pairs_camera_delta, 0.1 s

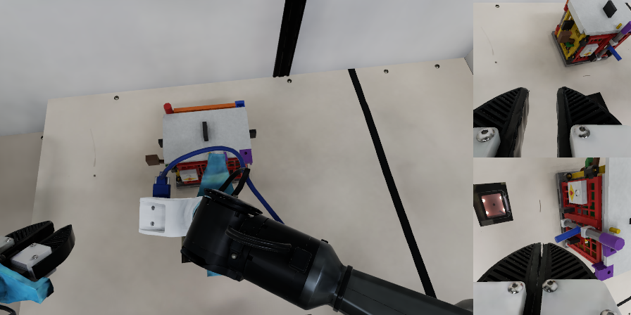R -38 81 544, -10 6 99, 1 -100 6, 0. L -267 112 485, 35 -37 86, 94 11 -33, 23. Camera 686, 0 -42 -91

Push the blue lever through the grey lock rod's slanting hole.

R: position x=-7 y=-3 z=+20 rotation rx=+5.6 ry=+3.2 rz=-10.8 grip=+1 | L: position x=+0 y=+0 z=+0 rotation rx=+0.1 ry=+0.0 rz=+0.0 grip=+1
